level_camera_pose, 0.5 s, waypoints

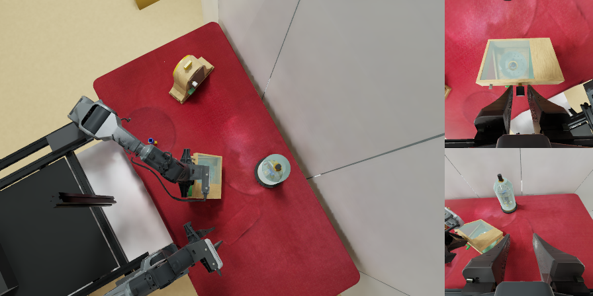R -24 1139 -103, 64 66 39, 49 4 -87, 41. L -113 1242 104, 16 99 1, -3 1 -100, 26. Camera 1397, 0 99 16, 100 0 0
R494785224564566539549504413041 L472810276516599501497501400026

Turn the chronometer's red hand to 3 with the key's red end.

R494785224564566539549504413042 L468811276521598499497500400026
